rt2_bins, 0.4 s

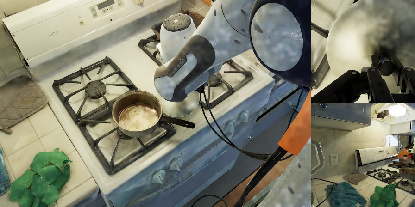R 479 -100 44, 6 -13 -99, -55 83 -14, 22. Camera 58 296 784, 47 -34 -81, -59 -81 -1

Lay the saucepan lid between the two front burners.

0 126 128 127 129 128 129 125
